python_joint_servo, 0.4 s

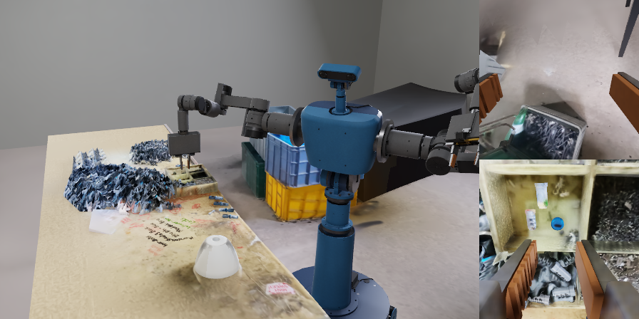R joints 32 -12 -111 -87 -110 -44, 280 -615 94, 0 0 -100, -80 60 0, 24. L joints -81 11 -112 -106 113 -6, 371 488 362, 67 0 -74, -38 -86 -35, 68. Base. Camera 1741 608 815, -79 -51 -34, -54 84 0
right.servo_j([0.561, -0.205, -1.929, -1.515, -1.927, -0.760])
right.gripper.move(0.024)
left.servo_j([-1.418, 0.200, -1.953, -1.852, 1.971, -0.099])
left.gripper.move(0.068)
base.move(0.000, 0.000, 0.000)

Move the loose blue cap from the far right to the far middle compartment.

right.servo_j([0.598, -0.188, -1.915, -1.508, -1.963, -0.756])
right.gripper.move(0.023)
base.move(0.000, 0.000, -0.001)
